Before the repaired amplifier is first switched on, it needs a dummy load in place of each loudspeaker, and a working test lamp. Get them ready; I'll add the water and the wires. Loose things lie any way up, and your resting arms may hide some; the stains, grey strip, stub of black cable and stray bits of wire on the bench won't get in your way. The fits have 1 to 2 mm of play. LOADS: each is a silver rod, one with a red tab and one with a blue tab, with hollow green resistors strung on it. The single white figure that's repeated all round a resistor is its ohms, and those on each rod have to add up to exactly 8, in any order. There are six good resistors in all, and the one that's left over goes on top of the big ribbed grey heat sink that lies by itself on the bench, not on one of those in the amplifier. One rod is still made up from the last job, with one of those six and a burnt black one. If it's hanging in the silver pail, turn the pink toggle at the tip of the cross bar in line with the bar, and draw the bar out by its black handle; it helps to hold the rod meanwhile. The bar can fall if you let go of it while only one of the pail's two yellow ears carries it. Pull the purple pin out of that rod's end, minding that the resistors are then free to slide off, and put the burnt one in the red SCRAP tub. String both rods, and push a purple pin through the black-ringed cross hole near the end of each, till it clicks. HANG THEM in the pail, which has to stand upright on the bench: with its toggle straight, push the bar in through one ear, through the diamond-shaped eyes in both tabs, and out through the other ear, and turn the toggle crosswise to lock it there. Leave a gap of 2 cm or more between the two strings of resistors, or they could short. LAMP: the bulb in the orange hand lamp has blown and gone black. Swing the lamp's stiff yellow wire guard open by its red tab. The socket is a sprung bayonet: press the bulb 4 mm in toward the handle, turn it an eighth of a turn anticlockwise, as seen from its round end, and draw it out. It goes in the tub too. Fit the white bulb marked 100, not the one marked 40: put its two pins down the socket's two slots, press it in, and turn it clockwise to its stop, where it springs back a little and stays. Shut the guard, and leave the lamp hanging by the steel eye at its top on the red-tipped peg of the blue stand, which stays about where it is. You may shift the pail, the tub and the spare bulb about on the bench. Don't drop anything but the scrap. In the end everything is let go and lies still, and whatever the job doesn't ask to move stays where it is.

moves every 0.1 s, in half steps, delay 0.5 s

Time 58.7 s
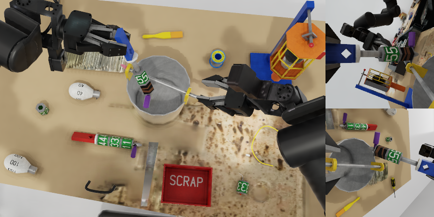C574 R526706324425558530530490595034e604698238 L484684341598509483512541590030e398667274

R475478507505496505500 L465546517449476469490
R493494503 L465546517449478469490
L465546517451478469490
L467548519451478469490
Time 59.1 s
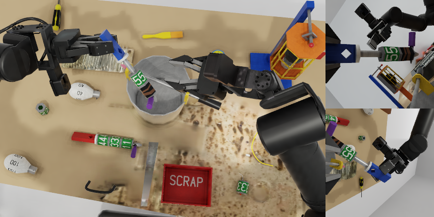C574 R507689329415544530523478595034e594700247 L476692345598482501512568572030e398675270

L472544514456482470490
L474540513460482473490
L481530510470486479490
L489522504479492486490
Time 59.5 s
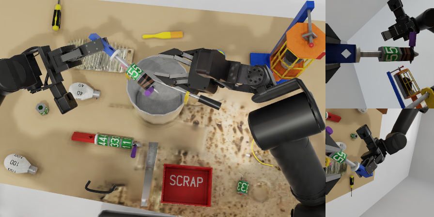C574 R503685330413540530521475595034e590701250 L469700349590464527521586546030e398683265

L494510501490496492490
L498506498
hold
hold
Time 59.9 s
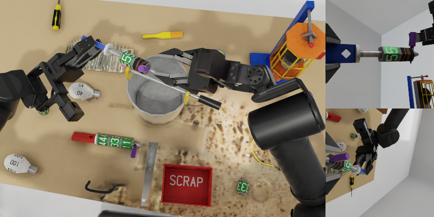C574 R503685330413540530521476595034e590701250 L463707354576459550534591522030e399689261

hold
hold
hold
hold
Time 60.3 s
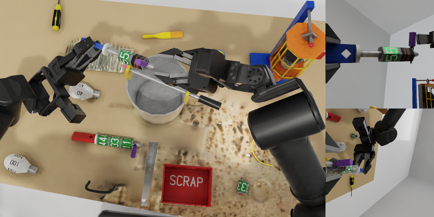C574 R503685330413540530521475595034e589701250 L463709354573459555538591517030e399690259

hold
R477508506502504502496
R456518515506506501500
R453524509
R461522510502502502500
R469516510
R473516507
R485510505498500498469
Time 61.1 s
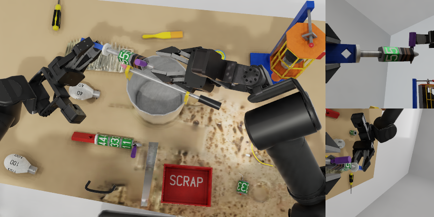C574 R502685331414539532523474594033e588701250 L462709354573459555538591517030e399691259

R494502501500500500469
R500498500500500500482
R500502500498500500487e507494503
R500500500500500500487
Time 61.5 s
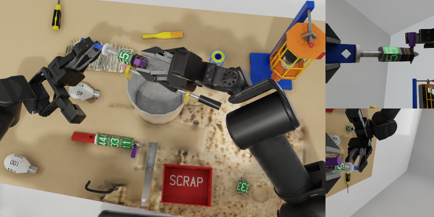C574 R492690334414538535525472593031e583703251 L462709354573459555538591517030e399691259

R500502500500500500487
R500502498
hold
R495486495
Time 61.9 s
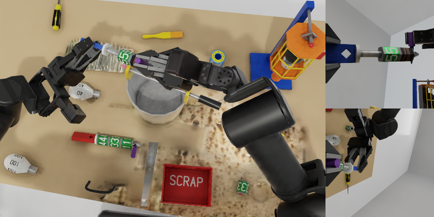C574 R491690334414538535525472593014e582703252 L462709354573459555538591517030e399691259

R488472492
R482460491
R482460491
R484462491
R484464491
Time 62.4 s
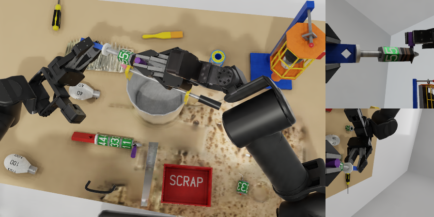C574 R491690334414538535525472593014e582702253 L462709354573459555538591517030e399691259

R491478494e505484515
R497492496e510490508
R504500501
hold
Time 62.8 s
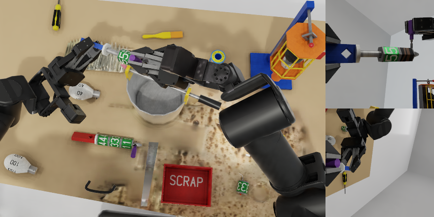C574 R488684333414538535525473593014e580701256 L462709354573459555538591517030e399691259

hold
hold
hold
R524496475502494487490
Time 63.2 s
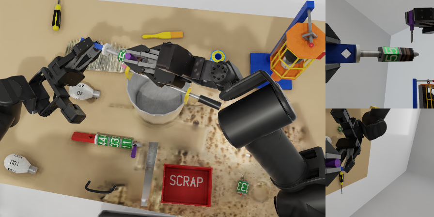C574 R486680332414538534525472593014e581698258 L462709354573459555538591517030e399691259

R545492449503488475490
R568516442505488464490
R584548439502488459490
R591572446498492458490
R589578454496496460490
R586586459495496462490
R582590462493496463490
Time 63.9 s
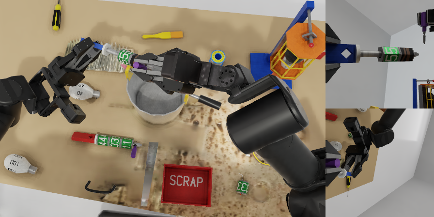C574 R493680325418548530516469594014e588694258 L462709354573459555538591517030e399691259

R581596464491498465490
R579598466492500467490
R578602469488500468490
R576604469486500468490
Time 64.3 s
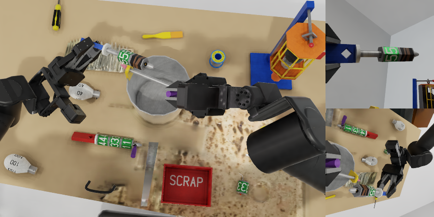C574 R512695315434571525502468595014e605685253 L462709354573459555538591517030e399691259

R577604477488502468490
R575604477486502470490e506506480
R573606478485502472490e501514484
R571612476483504475490
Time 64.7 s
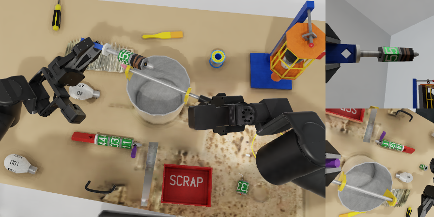C574 R529714309454586521493474596014e615680245 L462709354573459555538591517030e399691259

R570612481483504475490
R566612483483504475490
R551600488486504480490
R537588493488504488490
